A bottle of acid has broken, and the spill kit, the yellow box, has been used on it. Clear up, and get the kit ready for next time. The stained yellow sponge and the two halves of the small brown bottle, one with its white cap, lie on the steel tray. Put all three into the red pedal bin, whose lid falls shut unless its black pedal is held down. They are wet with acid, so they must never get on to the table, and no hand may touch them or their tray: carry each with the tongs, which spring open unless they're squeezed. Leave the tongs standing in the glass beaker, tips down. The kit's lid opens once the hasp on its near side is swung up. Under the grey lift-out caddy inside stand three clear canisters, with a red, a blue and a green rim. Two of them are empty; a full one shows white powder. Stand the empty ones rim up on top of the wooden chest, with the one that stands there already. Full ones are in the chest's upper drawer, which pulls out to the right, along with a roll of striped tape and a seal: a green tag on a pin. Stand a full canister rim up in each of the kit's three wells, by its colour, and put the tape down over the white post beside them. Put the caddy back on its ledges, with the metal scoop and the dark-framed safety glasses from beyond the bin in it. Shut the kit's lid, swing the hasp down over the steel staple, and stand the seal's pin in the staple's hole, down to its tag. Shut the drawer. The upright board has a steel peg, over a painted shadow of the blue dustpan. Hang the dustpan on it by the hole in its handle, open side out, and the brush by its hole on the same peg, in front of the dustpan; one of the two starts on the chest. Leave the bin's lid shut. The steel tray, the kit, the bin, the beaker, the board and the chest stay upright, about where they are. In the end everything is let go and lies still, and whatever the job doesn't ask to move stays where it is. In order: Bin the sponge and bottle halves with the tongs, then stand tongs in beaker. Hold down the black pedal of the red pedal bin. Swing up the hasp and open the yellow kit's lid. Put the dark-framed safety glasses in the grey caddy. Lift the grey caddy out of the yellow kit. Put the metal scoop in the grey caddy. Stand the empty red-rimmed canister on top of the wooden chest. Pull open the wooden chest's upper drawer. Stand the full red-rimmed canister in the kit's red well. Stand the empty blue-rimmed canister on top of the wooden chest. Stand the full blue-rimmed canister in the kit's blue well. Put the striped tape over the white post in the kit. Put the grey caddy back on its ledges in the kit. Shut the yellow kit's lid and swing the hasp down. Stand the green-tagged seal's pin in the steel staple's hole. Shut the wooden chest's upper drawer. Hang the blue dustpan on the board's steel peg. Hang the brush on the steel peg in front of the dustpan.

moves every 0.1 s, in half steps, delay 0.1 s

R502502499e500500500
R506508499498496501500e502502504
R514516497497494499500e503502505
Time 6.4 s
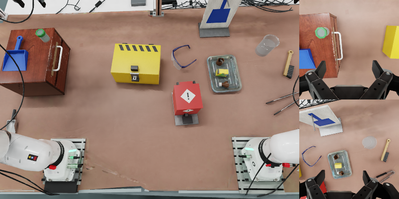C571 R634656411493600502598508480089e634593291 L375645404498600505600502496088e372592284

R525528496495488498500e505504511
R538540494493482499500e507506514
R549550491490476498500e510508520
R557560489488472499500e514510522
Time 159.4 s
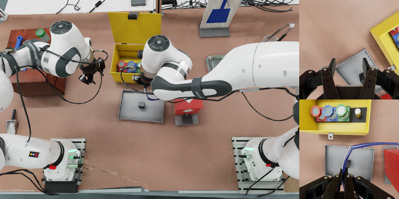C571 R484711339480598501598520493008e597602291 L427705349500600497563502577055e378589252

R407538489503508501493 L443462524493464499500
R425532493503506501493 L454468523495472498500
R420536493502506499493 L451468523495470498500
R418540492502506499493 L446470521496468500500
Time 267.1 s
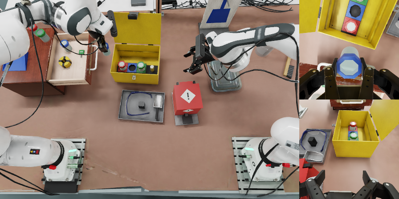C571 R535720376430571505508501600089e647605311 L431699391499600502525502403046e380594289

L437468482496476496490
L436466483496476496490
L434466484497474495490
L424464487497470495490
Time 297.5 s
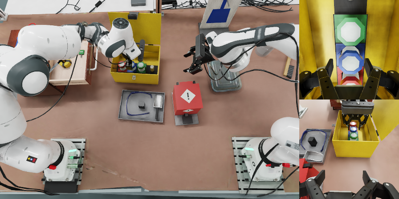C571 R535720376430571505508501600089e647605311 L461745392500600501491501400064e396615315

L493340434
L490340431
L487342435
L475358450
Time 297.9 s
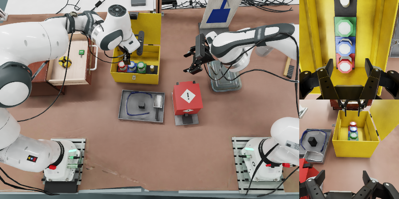C571 R535720376430571505508501600089e647605311 L461718386499600502493502400064e391604303

L465374462
L440416474496502496524
L423448481496500496524
L420474484496500496522
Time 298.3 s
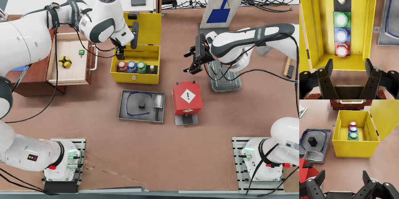C571 R535720376430571505508501600089e647605311 L456703383498600502493502400072e387597293

L416488484495500494509
L414494485495500494500
L411494489496502493500
L436492492499502494500
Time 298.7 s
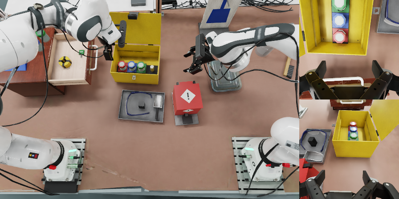C571 R535720376430571505508501600089e647605311 L442702383498600500495500400088e384594288

L436492494501502493500
L436492494501502493500
L426492495500502491500
L442492496500502491500
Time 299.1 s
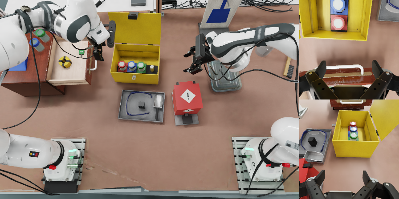C571 R535720376430571505508501600089e647605311 L428702383497600499497499400088e381592284

L436490498502500490500
L434490498503500492500
L425492498503500492500
L443492498503502492500
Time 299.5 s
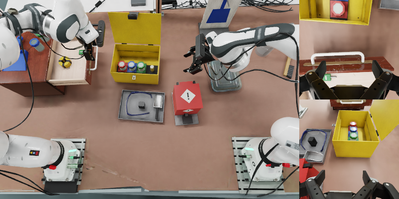C571 R535720376430571505508501600089e647605311 L417703384497600499499499400088e379591281

L440492497503502492500
L436492498503502492500
L428494499503502492500
L444492499503502492500
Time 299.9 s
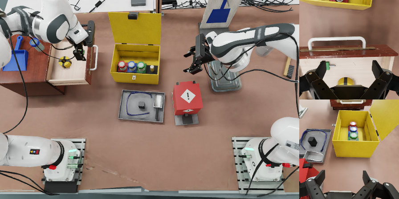C571 R535720376430571505508501600089e647605311 L404703384497600499500499400088e377591278

L440494497503502492500
L437496496503502492500
L428498496504502491500
L445496497504502491500
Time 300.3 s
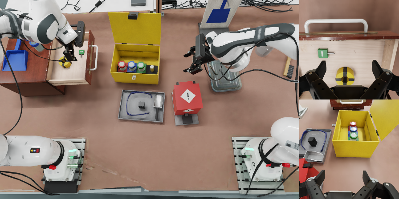C571 R535720376430571505508501600089e647605311 L394703384497600499501499400088e375590277

L441496494504502491500
L438498493503502492500
L436498494503502492500
L432500494504502491500
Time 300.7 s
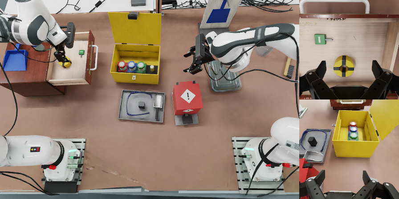C571 R535720376430571505508501600089e647605311 L382705384497600498503498400088e373590276

L435502495504502491500
L455500496505504493500
L464498496505504493500
L474496497505504493500
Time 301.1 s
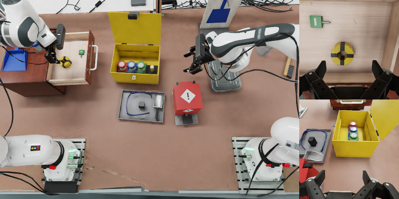C571 R535720376430571505508501600089e647605311 L370706383498600498504498400088e372590275

L481494498505504493500
L481494498505504493500
L484494499505504493500
L486494498504504494500
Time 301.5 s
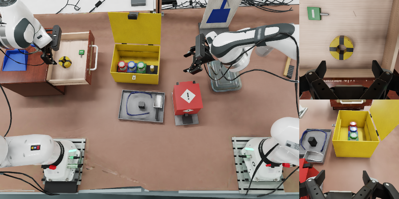C571 R535720376430571505508501600089e647605311 L366707382498600498504498400088e371590275

L488494499504504494500
L489494501505504493500
L492494502505504493500
L492494502506504495500
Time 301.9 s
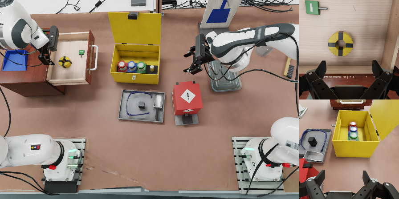C571 R535720376430571505508501600089e647605311 L363708382498600498504498400088e370590275

L494494501504504496500
L498492501504504496500
L501492502504504496500
L504490503504504496500
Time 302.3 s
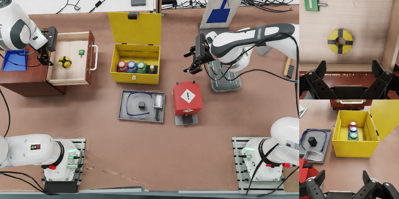C571 R535720376430571505508501600089e647605311 L361708382498600498505498400088e370590275

L504490503504506496500
L504490503504506496500
L504490503504506496500
L504492503504504496500
L504494500504502496500
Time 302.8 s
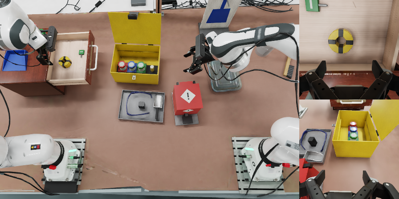C571 R535720376430571505508501600089e647605311 L361707382499600499503499400088e370590274

L504496498
hold
hold
hold
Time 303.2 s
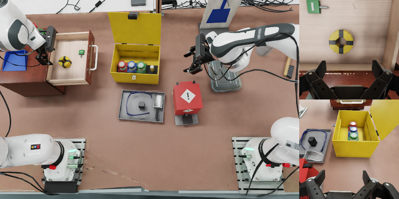C571 R535720376430571505508501600089e647605311 L362706382500600501502501400088e370589273

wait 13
L514510520
L527518536
L533532544
L536544549
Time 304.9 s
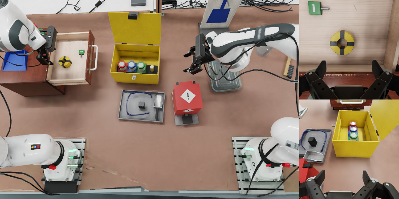C571 R535720376430571505508501600089e647605311 L363707383500600502501502400088e370590275

L528556542
L520562535
L513564525
L507558519
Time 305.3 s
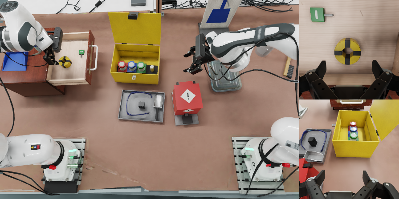C571 R535720376430571505508501600089e647605311 L366715387501600502501502400088e370591281

L507544514
L506536512
L505530511
L505528509
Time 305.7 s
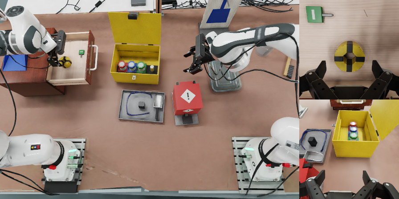C571 R535720376430571505508501600089e647605311 L367721388502600501501501400088e370592285

L505528506
L505528502
L504526500
L504526498
